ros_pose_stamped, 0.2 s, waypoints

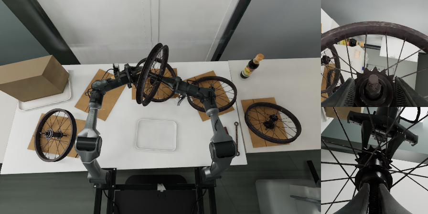R 439 -55 381, 43 90 -3, -11 8 99, 9. L 489 61 380, 45 -89 -12, 16 -6 99, 44. Camera 0 -10 1193, 34 -2 -94, -3 -100 1
right_pose: {position: {x: 0.4392, y: -0.0547, z: 0.3807}, orientation: {x: 0.110, y: 0.708, z: 0.668, w: 0.201}}
right_gripper: {position: 0.0093}
left_pose: {position: {x: 0.4886, y: 0.0608, z: 0.3801}, orientation: {x: 0.717, y: 0.216, z: 0.115, w: 0.653}}
left_gripper: {position: 0.0444}

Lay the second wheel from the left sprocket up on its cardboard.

right_pose: {position: {x: 0.4388, y: -0.0545, z: 0.3808}, orientation: {x: 0.109, y: 0.709, z: 0.668, w: 0.199}}
right_gripper: {position: 0.0000}
left_pose: {position: {x: 0.4913, y: 0.0577, z: 0.3795}, orientation: {x: 0.716, y: 0.224, z: 0.117, w: 0.651}}
left_gripper: {position: 0.0000}
